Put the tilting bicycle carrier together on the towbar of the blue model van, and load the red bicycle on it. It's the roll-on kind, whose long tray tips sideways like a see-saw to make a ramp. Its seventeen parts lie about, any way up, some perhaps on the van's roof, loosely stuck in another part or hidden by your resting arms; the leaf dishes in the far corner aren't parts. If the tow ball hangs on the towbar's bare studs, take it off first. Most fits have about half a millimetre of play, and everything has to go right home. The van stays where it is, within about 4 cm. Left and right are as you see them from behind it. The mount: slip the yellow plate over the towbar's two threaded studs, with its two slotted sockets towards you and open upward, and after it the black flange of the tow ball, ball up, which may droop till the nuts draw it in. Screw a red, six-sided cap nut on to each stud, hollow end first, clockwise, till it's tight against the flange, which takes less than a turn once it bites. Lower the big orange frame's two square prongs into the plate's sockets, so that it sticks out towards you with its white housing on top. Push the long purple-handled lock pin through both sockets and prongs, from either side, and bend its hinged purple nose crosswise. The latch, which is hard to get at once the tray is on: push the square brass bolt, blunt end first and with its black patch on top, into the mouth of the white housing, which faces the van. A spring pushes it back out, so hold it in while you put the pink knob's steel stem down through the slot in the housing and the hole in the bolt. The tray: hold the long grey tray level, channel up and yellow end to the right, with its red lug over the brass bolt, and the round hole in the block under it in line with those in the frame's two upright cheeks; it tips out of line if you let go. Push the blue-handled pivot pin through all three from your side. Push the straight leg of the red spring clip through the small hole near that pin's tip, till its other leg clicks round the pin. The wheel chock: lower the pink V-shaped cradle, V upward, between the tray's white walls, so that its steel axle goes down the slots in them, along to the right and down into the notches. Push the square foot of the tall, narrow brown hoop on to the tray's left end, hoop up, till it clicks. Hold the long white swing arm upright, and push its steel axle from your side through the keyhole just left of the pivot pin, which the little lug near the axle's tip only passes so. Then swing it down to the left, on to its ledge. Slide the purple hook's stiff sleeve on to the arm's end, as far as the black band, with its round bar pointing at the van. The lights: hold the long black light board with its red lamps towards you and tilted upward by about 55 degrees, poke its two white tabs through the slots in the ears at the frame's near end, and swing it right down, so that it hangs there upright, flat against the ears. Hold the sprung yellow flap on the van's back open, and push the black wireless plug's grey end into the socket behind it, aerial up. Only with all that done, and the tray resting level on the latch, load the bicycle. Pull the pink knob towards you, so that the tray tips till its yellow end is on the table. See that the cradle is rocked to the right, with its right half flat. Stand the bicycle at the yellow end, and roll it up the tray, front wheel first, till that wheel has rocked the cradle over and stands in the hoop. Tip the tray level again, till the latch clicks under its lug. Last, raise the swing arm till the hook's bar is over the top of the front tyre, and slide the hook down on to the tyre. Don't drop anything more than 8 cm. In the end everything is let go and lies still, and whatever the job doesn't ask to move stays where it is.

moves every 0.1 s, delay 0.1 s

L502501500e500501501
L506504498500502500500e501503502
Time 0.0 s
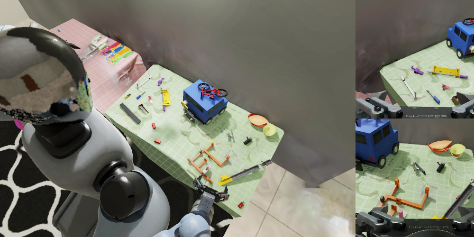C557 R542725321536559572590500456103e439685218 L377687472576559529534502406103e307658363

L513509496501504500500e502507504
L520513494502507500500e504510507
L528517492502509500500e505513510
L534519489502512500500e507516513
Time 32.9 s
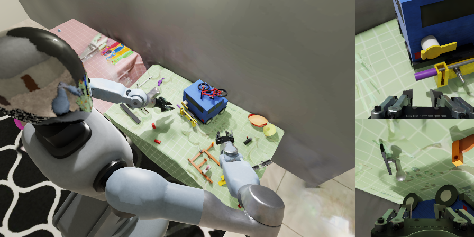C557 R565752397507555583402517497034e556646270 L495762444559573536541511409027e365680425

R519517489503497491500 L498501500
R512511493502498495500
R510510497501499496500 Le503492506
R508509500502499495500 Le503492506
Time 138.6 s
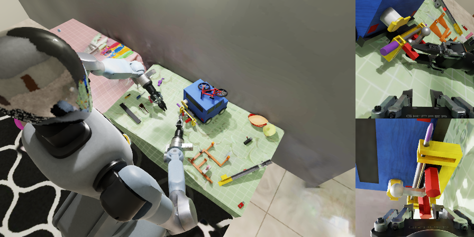C557 R507767434513512598511598486030e504717279 L484764438558553438468445423027e387672433

R497499499490499492500
R496498500488499490500
R495496501487499489500
R494496501487499489500
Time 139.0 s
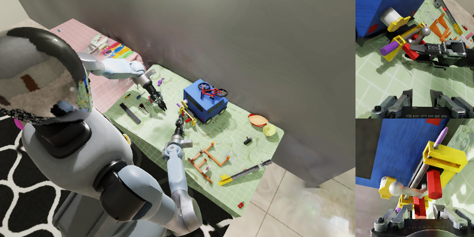C557 R508769433516529594525592468031e509715279 L484764438558553438468445423027e387672433

R495495501488499489500
R495497501488498489500
R495498501487498489500
R497498500487499489500
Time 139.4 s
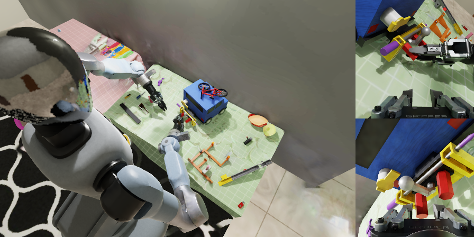C557 R508769433522544587539578451031e514712283 L484764438558553438468445423027e387672433

R496497501487499489500
R494498501487499489500
R495497501487499489500
R496499500487499490500
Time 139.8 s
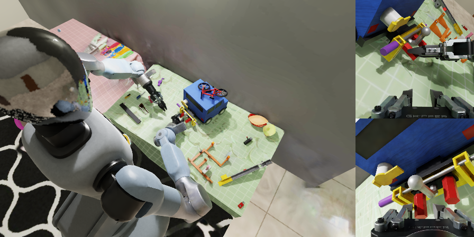C557 R508769433530557577550559437031e517710292 L484764438558553438468445423027e387672433

R497498501487499489500
R497499501486499489500
R497500501486499489500
R500501500487499488500
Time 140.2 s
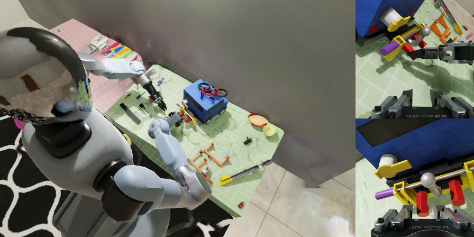C557 R507769433539566564558537427031e517708303 L484764438558553438468445423027e387672433

R500501499489499491500
R501502499491499493500
R501502499496500496500
R500502499
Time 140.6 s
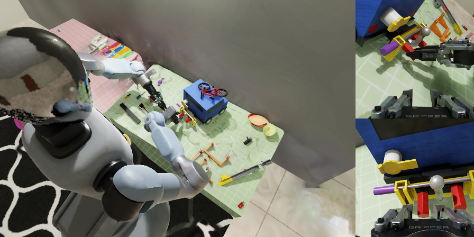C557 R507768433545569557561522424031e515706310 L484764438558553438468445423027e387672433

R501503498
R500503498
R500502498
R500501498
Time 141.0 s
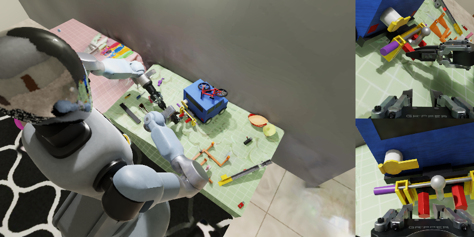C557 R507769433546569557561522424031e515706311 L484764438558553438468445423027e387672433

hold
hold
R500500500499499500480
R500500500499499500480
R500500500500500500486
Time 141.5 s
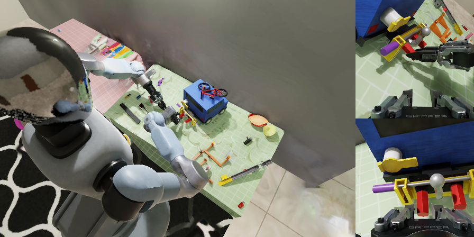C557 R507769433545569556562521424018e515706311 L484764438558553438468445423027e387672433

R500500500500500500494
R500499501503500502494
R501499501505500504494
R501499502509500508504
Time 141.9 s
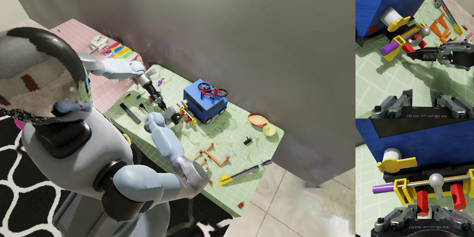C557 R507769433544568559561525425018e516707307 L484764438558553438468445423027e387672433

R501499502513500510490
R501499502514500511490
R501499502514500512504e506502474
R502499502515500512500e504502474
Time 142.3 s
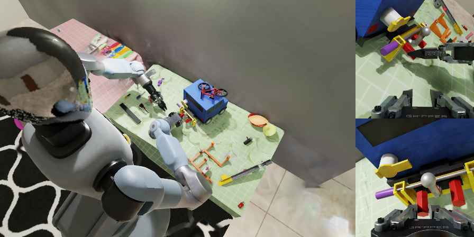C557 R507769433531560573554552434018e518708296 L484764438558553438468445423027e387672433

R502499501515500511490
R502499501514501511490
R502500501514501511504
R502499501514500511500
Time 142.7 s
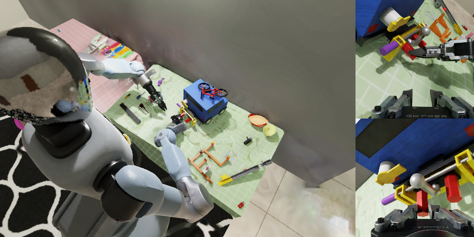C557 R507768433523549584544571446018e517710287 L484764438558553438468445423027e387672433

R502499501514500511490
R502499501514501512490
R502499501515501512504
R502499501515501511500
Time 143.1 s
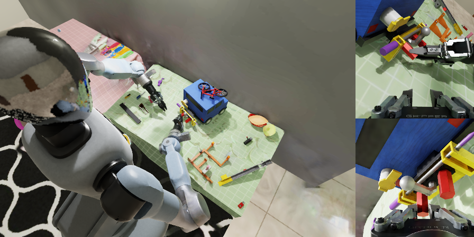C557 R507768434515532594528589465018e512713280 L484764438558553438468445423027e387672433

R502500501514501511490
R502499501514500511490
R502499501513500510504
R502500501510501508500
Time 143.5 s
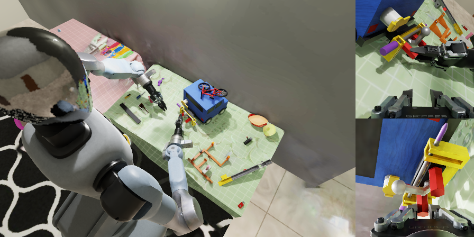C557 R507767434512517598515597482018e507715279 L484764438558553438468445423027e387672433

R502500501508501506500
R502500501504500503500
R502500501
R502499501
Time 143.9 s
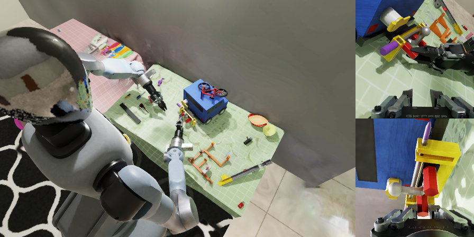C557 R507767434511511599510599488018e504717279 L484764438558553438468445423027e387672433

R502499501
R502499501
R502499501
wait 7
R500499501500501500515
R499499501500501499515
R499499500496500497511
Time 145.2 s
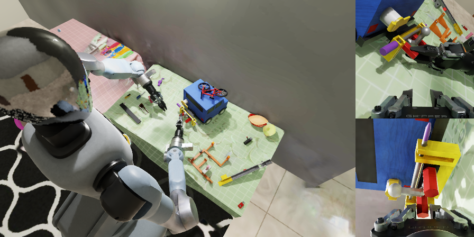C557 R507767434513511599510599488028e505717279 L484764438558553438468445423027e387672433

R498501499493500495500
R498497500491499492500
R495498500488499490500
R497495501488499489500
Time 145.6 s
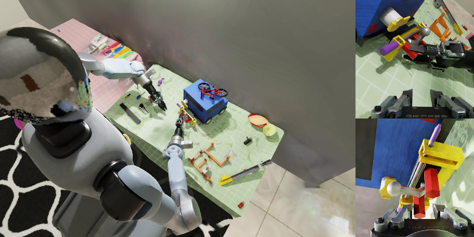C557 R508769434515527595523593470031e509714280 L484764438558553438468445423027e387672433

R494495502488499489500
R496496501487499489500
R495496501487499490500
R497496501488499489500
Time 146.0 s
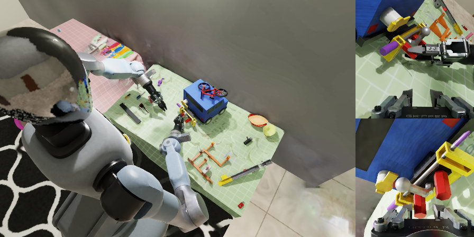C557 R508769434521543588537580452031e515711284 L484764438558553438468445423027e387672433

R496497501488498489500
R495498501487499490500
R495497501487499490500
R495497501488499489500
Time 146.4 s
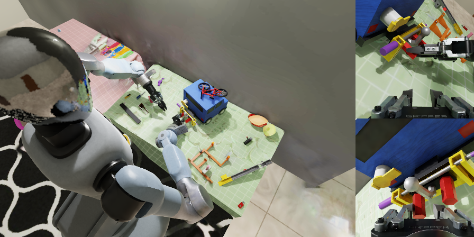C557 R508769433529556578549562438031e518709292 L484764438558553438468445423027e387672433

R497498501488499489500
R496499501487499490500
R498499501487499489500
R499500501487499489500
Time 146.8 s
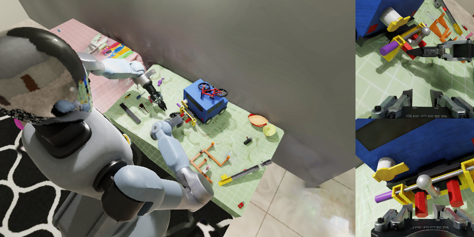C557 R508769433537564568556543429031e519707301 L484764438558553438468445423027e387672433

R499502500486499489500
R500501501489499491500
R500500501492499493500
R501502499495500496500
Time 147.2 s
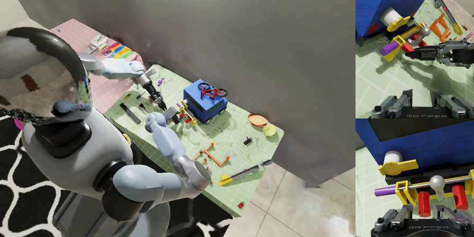C557 R508769433545569557561523424031e517705311 L484764438558553438468445423027e387672433

hold
R500502498
R500502498
R499502499
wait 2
R500501499500500500478
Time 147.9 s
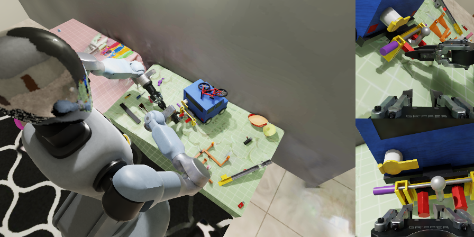C557 R507769433545569556561521424031e517705312 L484764438558553438468445423027e387672433

R500501499500500500478
R500501500500500499485
R500500500500500500492
R500500500503500502492
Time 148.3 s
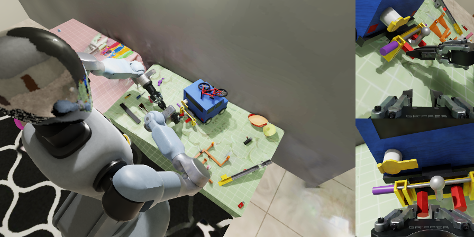C557 R508769433546569556562521424018e517705311 L484764438558553438468445423027e387672433

R500500501506500505492
R500500501510500508490
R500500501512500510490
R500500501514500511490
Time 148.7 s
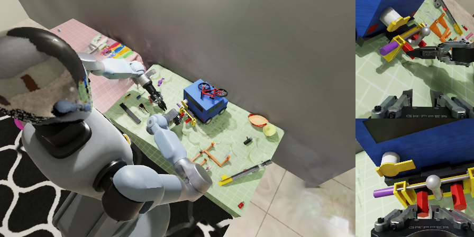C557 R507769434539565565559537428018e519706304 L484764438558553438468445423027e387672433

R500500501514500511490
R500500500514500511490e503503474
R500499500514500512490
R500499500514500511490
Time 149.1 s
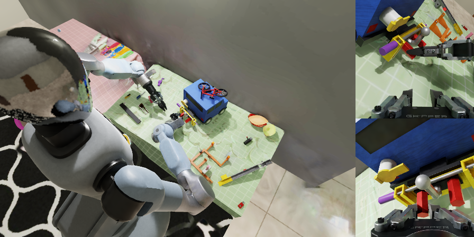C557 R507768434527554580549564440018e519708292 L484764438558553438468445423027e387672433

R501499500514501511490
R501500500514501511490
R501500501514500511490
R501499500514500511490
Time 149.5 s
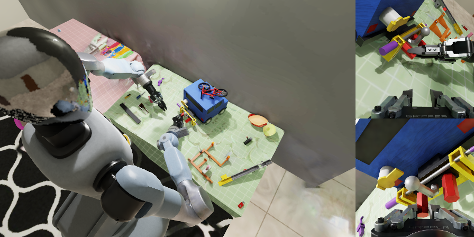C557 R507768434520542589538580454018e516711284 L484764438558553438468445423027e387672433

R501500500514500511490
R501499500515501511490
R501499500514501511490
R501499500514500511490
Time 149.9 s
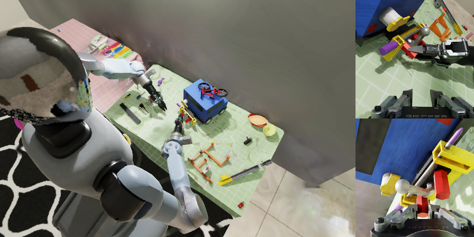C557 R507768434514525596522593472018e511714280 L484764438558553438468445423027e387672433

R501499500513500510490
R501500500510500508490
R501500500508500506490
R501500500504501502490
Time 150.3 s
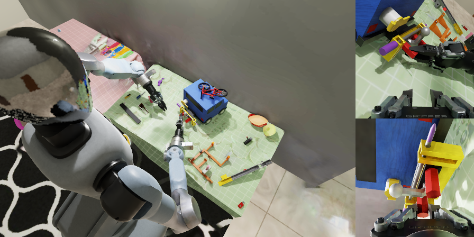C557 R507767434512511599510599488018e506716280 L484764438558553438468445423027e387672433

hold
hold
hold
hold
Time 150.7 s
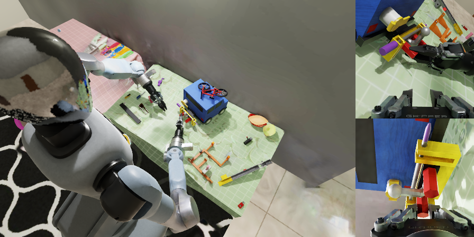C557 R507767434512510599510599488018e505717280 L484764438558553438468445423027e387672433

R499499500500500500514
R498500500500500500510
R498500500496500497507
R499500501493500495500
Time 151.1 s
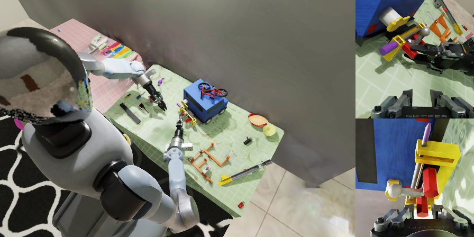C557 R507768434513513598512598485026e506716280 L484764438558553438468445423027e387672433

R497496502491499492500
R497497502488499490500
R497496501487499490500
R497496501487499490500
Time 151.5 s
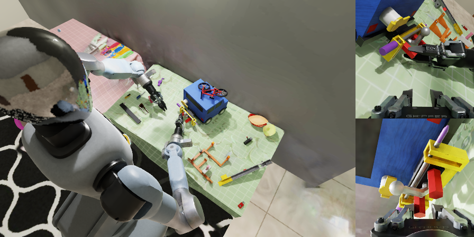C557 R508769434516528595525592469026e511714280 L484764438558553438468445423027e387672433

R497497501487499489500
R497497502487499489500
R497497501487499490500
R497496501487499490500
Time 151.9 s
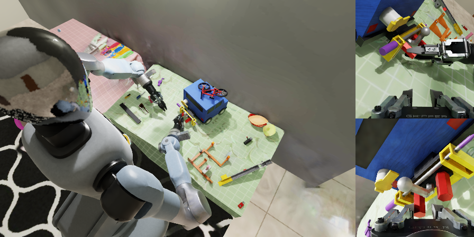C557 R508769434522544587539578451027e516710285 L484764438558553438468445423027e387672433

R497497502487499489500
R497498502487499489500
R497498501487499489500
R497498501487499489500
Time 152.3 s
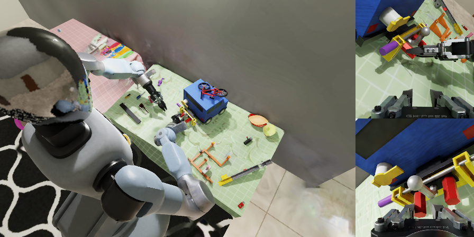C557 R508769433530557577550559437027e520708294 L484764438558553438468445423027e387672433

R497499501487499489500
R498499502487499489500
R500499502487500489500
R501499501486500489500
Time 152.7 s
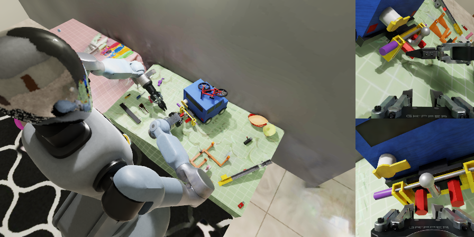C557 R508769433540565564558537427027e519705305 L484764438558553438468445423027e387672433

R500499501489499491500
R501498502492499493500
R502501500495500496500
hold
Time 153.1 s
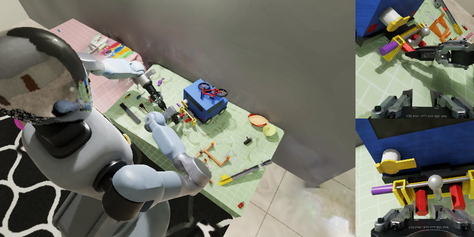C557 R507769434546569556561522424027e518704313 L484764438558553438468445423027e387672433

hold
hold
hold
R500500500500500500482
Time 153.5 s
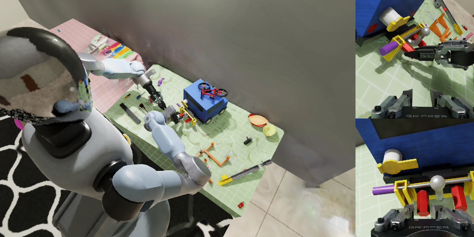C557 R507769434546569556561521424027e518704314 L484764438558553438468445423027e387672433

R500500500500500500482
R500500500500500500488
R500499500500500500491
R500499500503500502491
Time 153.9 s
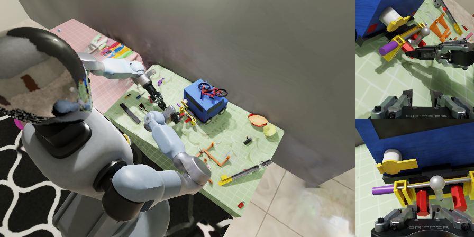C557 R508769433546569556561521424019e518704312 L484764438558553438468445423027e387672433

R500499501506500504491
R500499501510500508490
R500499501512500510490
R500499501514500511490
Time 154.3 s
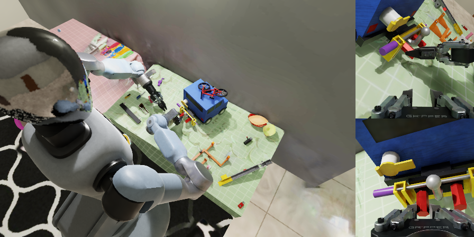C557 R507769434539565565558537428019e520705306 L484764438558553438468445423027e387672433

R500499501515500512490
R500498501514500512490
R501499501514501512490
R501499501515501511490
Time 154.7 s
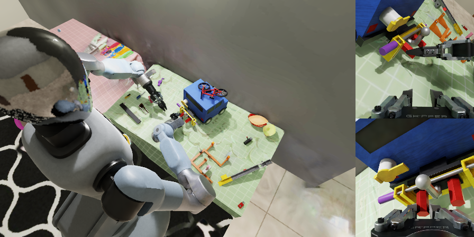C557 R507769434528556578550561438019e520707294 L484764438558553438468445423027e387672433

R501499501515500511490
R501499500514500512490
R501499500514501511490
R501499501514501511490
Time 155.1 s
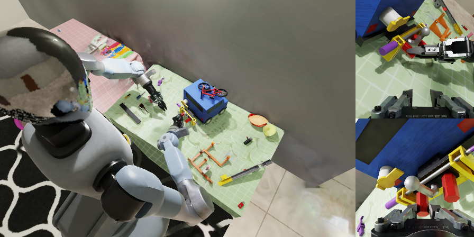C557 R507768434520542589538580454019e517710285 L484764438558553438468445423027e387672433

R501499500514500511490
R501499500515500511490
R501499500515501511490
R501499501514501511490
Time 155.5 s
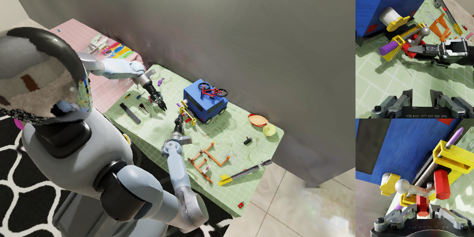C557 R507768435515525596523593473019e511713281 L484764438558553438468445423027e387672433

R501499501513500511490
R502499500510500508490
R502500500507501506490
R501500500504501503490
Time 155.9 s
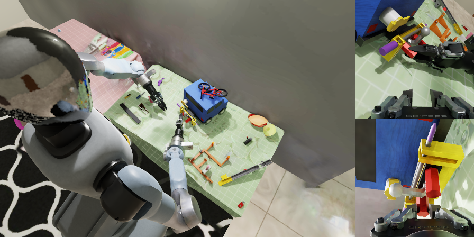C557 R507767435512512599510599487019e506716280 L484764438558553438468445423027e387672433

hold
hold
hold
hold
R500499500500500500514
